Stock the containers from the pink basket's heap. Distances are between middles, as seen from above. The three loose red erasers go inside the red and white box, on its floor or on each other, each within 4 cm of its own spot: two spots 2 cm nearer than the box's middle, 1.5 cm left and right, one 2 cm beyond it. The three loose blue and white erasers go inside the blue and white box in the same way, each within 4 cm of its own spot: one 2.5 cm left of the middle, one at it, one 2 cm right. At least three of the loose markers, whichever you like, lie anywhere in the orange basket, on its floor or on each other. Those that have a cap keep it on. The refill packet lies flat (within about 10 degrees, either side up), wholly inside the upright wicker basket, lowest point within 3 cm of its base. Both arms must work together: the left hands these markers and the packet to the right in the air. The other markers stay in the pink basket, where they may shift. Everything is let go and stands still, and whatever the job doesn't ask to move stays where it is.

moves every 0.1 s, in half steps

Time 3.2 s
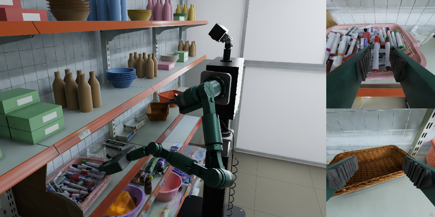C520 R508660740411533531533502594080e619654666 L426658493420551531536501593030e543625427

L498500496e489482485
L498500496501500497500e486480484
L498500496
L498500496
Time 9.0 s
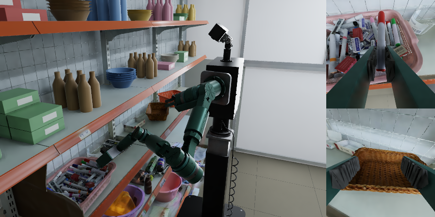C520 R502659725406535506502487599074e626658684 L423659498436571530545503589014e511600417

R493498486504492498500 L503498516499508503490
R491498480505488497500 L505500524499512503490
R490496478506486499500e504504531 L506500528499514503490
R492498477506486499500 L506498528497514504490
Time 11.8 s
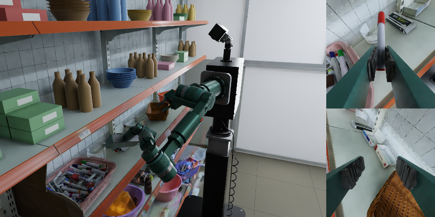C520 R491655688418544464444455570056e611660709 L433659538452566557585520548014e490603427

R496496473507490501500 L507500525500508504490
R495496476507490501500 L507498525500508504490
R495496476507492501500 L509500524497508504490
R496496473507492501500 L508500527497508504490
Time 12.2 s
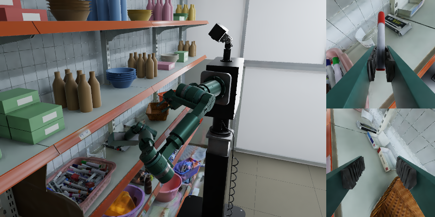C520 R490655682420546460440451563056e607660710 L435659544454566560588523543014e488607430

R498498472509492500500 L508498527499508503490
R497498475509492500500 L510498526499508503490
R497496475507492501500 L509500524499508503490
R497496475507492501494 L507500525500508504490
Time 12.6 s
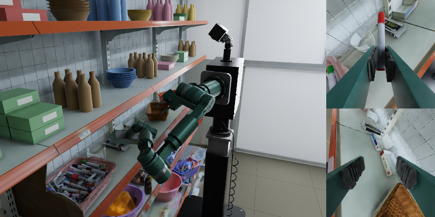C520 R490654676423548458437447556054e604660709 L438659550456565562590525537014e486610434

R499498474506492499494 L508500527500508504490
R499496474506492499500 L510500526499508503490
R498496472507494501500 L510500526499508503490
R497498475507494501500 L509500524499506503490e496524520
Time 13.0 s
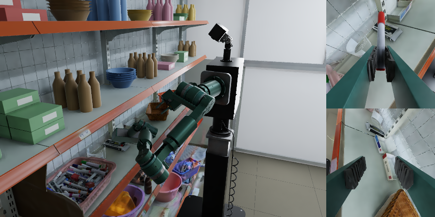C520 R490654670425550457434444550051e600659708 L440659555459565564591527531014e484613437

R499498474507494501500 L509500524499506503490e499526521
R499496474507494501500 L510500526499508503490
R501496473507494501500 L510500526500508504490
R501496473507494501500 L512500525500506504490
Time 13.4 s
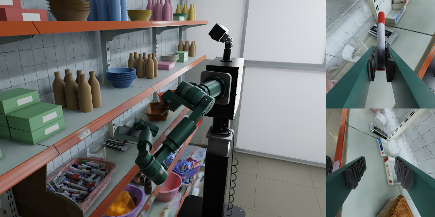C520 R490654665427553456432442544051e596659706 L442659561460564566592530526014e483617441

R499498474507494501500 L511500524499506503490
R499496474507494501493 L509500524499506503490
R501496473508494498493 L510500526500506504490
R501498473506496499500 L510500526500506504490
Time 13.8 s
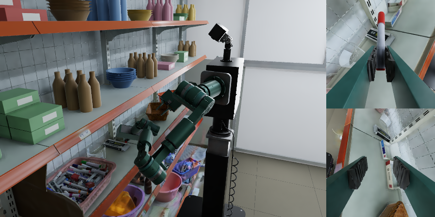C520 R490653659429555456430439537045e592659704 L444659566462563567592532522014e481621446

R501498473507496501500 L510500526499506503490
R501496473507494501500 L510500526499506503490
R501496478504496500500 L509500524499506503490e500522524
R501498484504498500500 L512500525500508504490e500524524
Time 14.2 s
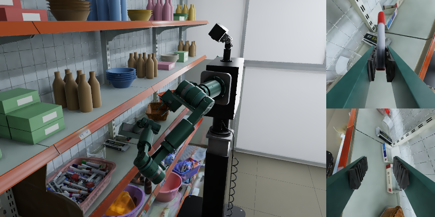C520 R490652654430556456429437532045e590658702 L447659572464563569592535517014e480624450

R500498485504496500500 L513500527499506503490
R500498485504496500500e485496509 L510500526499506503490
R501498484e487496510 L511498524500506504490
R501500493 L511500524500506504490
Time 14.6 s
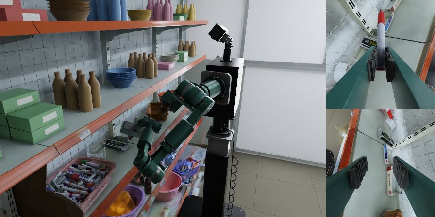C520 R490652650431558456428437529045e587658702 L449659577465562570592537513014e479627455

L510500526499506503490
L510500526499506503490
L512500525500506504490e504522527
Re492496515 L511500524500506504490e506524526
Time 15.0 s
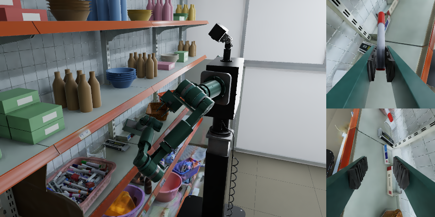C520 R490653651431558457428437529045e587658702 L452659583467562571591540508014e478630460

Re493496519 L512500525499504503490
L511500524499504503490
L510498526500506504490
L510500526500506504490
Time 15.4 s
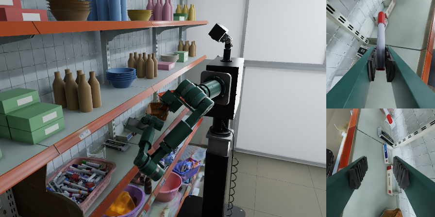C520 R490653651431558457428436529045e587658704 L454659588468561572591542504014e478633466

L512500525499506503490
L511500524499506503490
Re492496517 L511500524500504504490e506516526
Re491496519 L512500525500504504490e508518527
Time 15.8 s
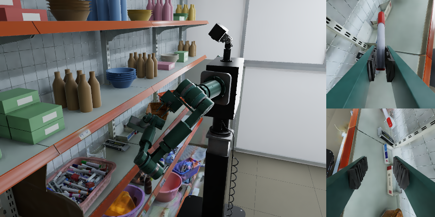C520 R490653651431558457428437529045e586657706 L457659594469561573589545500014e478635471

L513500527499506503490
L511500524499506503490
L509500524500506504490
L512500525500504504490
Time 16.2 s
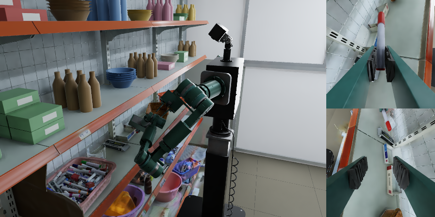C520 R490653651431558457428437529045e586657707 L459660599471560574588547497014e477637476

L512500525499504503490e506514528
L512500525499506503490
Re493496514 L511500524500506504490
Re492496517 L511500524500504504490
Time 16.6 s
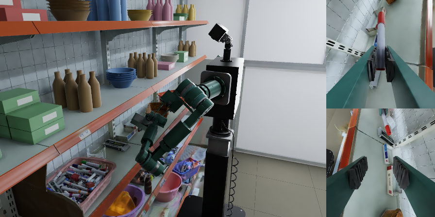C520 R490653651431558457428437529045e586657708 L461660604472560575587549493014e478639481

L512500525499504503490
L512500525499506503490
L512500525500506504490
L511500524e509512524
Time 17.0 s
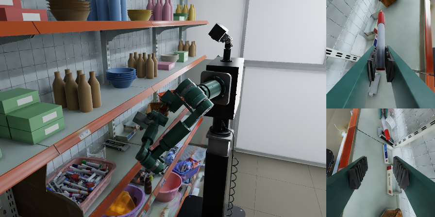C520 R490653651431558457428437529045e585657708 L464660609473560576585551489014e478639486

L511500524500504504490e509512524
L512500525500506504490
L510498526
Re493496512 L512498525499504503490
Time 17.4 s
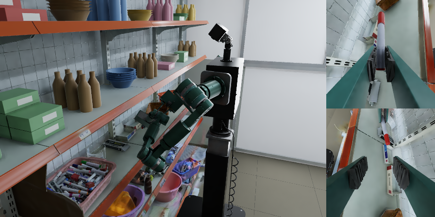C520 R490653651431558457428437529045e585657709 L466660615474559576583553487014e478641492

Re493496514 L512500525500506504490
L511500524500506504490
L511500524500504504490
L512500525500504504490
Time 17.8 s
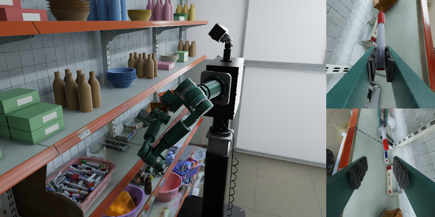C520 R490653651431558457428437529045e585656710 L468661620475559577581556484014e478641496

L513500527499506503490
L512498525501506502490
L511498524502504504490e510508522
L514500525500504504490e511508524
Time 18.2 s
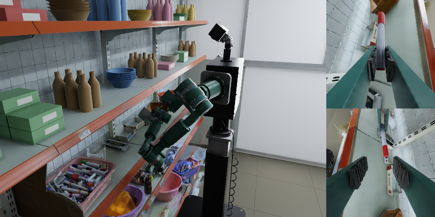C520 R490653651431558457428437529045e585656711 L471660625476558578579558480014e479641501

L514500526499506503490
Re493496510 L512500525500506504490
Re493496512 L509498524
L507498514
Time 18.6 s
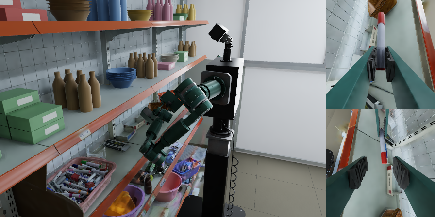C520 R490653651431558457428437529045e584656712 L474661630478558578577560478014e479641506

L506498513501502502490
L508500516500504504490
L508500516
L508500516501504502490
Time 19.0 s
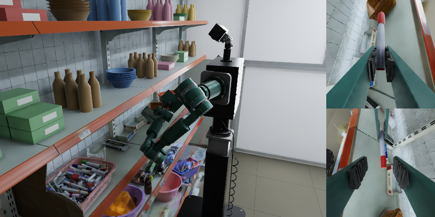C520 R490653651431558457428437529045e584656712 L475661633478558579575561476014e480641509

L509500514
L506500513499502503490
L506500513
L505498511501502502490
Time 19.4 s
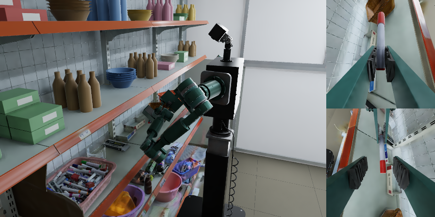C520 R490653651431558457428437529045e584656712 L476661636479557579574562475014e480641511

L504500509
L503500505
Re493496510 L503500505500502500490
Re493496510 L503500507
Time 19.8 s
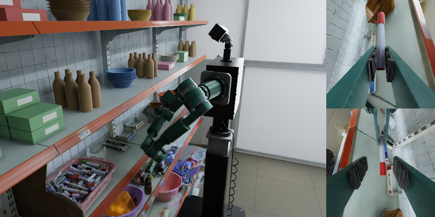C520 R490653651431558457428437529045e584656713 L477661637479557579574563475014e480641512

L503500507499502503490
L503500507
L503498507
L503500507500502500490
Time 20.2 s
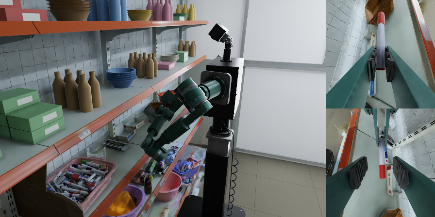C520 R490653651431558457428437529045e584655714 L478661639479557579573563473014e480640514

L506500508
L503500507501502502490
L503500507
L503500507
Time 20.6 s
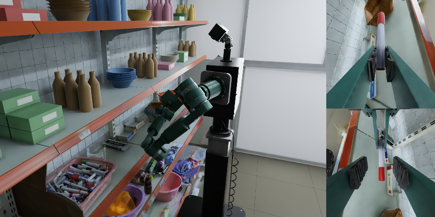C520 R490653651431558457428437529045e584655714 L478661640480557580572564473014e480640514

L503500505
hold
hold
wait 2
R493504499
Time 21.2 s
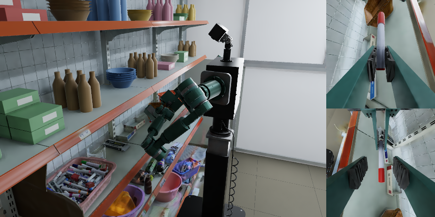C520 R490653651431558457429436529045e584655714 L478661641480557580572564473014e480640515

R488510497500498500500
R488510497
R490510498
R490510498498498501500
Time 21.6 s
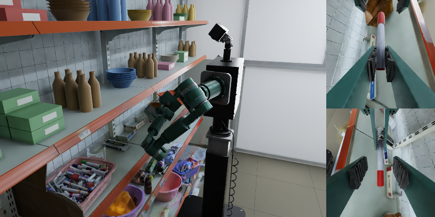C520 R487654650431557456429436529045e583655714 L479661641480557580572564473014e480640515

R490508498
R493508499
R495506498
R495506498
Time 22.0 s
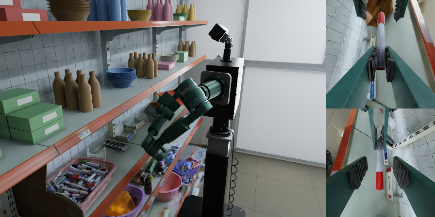C520 R486656650431557455429436529045e583655714 L479661641480557580572564473014e480640515

R493506499
R493506499500498500500
R495506498
R497504499
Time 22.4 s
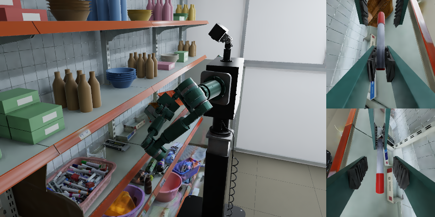C520 R485657649432557454428436528045e583655714 L479661641480557580572564473014e480640515

R496504500
R493504499498498501500e497496512
R495504498e497496512
R496506500
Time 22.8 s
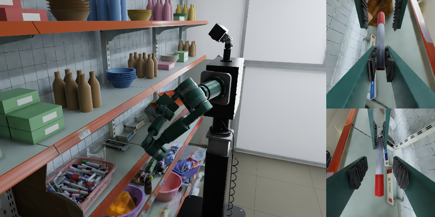C520 R483658649432556453428436528045e583655716 L479661641480557580572564473014e480640515

R495506498
R493506499
R496504500
R499500498500500500460
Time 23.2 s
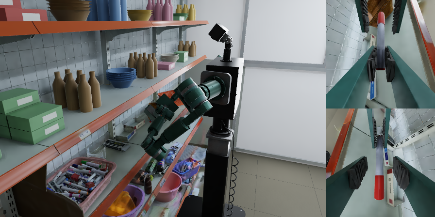C520 R482659649432556453428436528040e583655716 L479661641480557580572564473014e480640515

R500500500500500500460
R500500500500498500465
R500500500500500500477
R500500500500500500487
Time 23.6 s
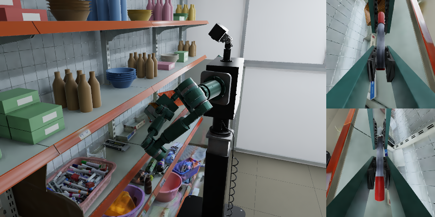C520 R482659649432556453428436528013e582655716 L478661641480557580572564473014e480640515

R500500500500500500488
R498500501500500500488
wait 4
L500500500499502503519
L500500500498502501519
L500500500499500498514
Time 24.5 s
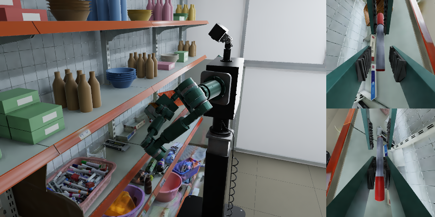C520 R482659649432556453428436528013e582655716 L479661641480557580571564472031e480640515

hold
hold
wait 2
R505500511 L499494489
R509500524 L499490478
